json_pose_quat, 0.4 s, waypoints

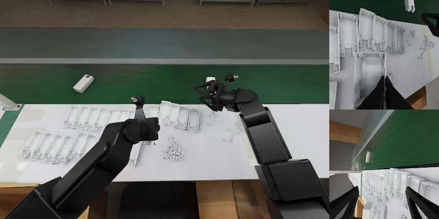R 564 -116 145, 49 76 -43, 0 -49 -87, 73. L 423 46 131, 42 -52 -75, -14 -85 51, 2. Base. Camera 217 28 609, 51 -1 -86, 1 -100 2
{"right": {"position": [0.564, -0.116, 0.145], "rotation": [0.490, -0.834, 0.131, -0.218], "gripper": 0.073}, "left": {"position": [0.423, 0.046, 0.131], "rotation": [0.274, 0.934, -0.006, 0.228], "gripper": 0.002}, "base": [0.000, 0.000, 0.000]}

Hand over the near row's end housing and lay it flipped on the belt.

{"right": {"position": [0.547, -0.098, 0.157], "rotation": [0.557, -0.791, 0.151, -0.204], "gripper": 0.074}, "left": {"position": [0.466, 0.033, 0.161], "rotation": [0.404, 0.885, 0.043, 0.228], "gripper": 0.000}}
